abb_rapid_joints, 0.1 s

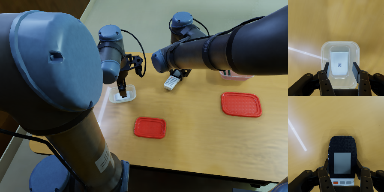R joints -51 -121 -99 -50 90 63, 562 -16 13, 0 0 -100, -42 -91 0, 52. L joints -84 -95 -130 -44 90 77, 425 216 47, 0 0 -100, -95 -31 0, 51. Camera -105 2 760, 58 13 -81, 14 -99 -7
T_ROB_R: MoveAbsJ [-50.6,-121.1,-99.1,-49.5,90.2,63.4], vmax, fine, tool0;
T_ROB_R: g_MoveTo 52.4;
T_ROB_L: MoveAbsJ [-84.1,-95.4,-130.2,-44.4,89.7,76.8], vmax, fine, tool0;
T_ROB_L: g_MoveTo 50.6;

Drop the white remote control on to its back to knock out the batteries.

T_ROB_R: MoveAbsJ [-50.6,-120.5,-99.1,-50.1,90.2,63.4], vmax, fine, tool0;
T_ROB_R: g_MoveTo 12.1;
T_ROB_L: MoveAbsJ [-84.1,-93.3,-129.6,-47.0,89.7,76.8], vmax, fine, tool0;
T_ROB_L: g_MoveTo 19.2;
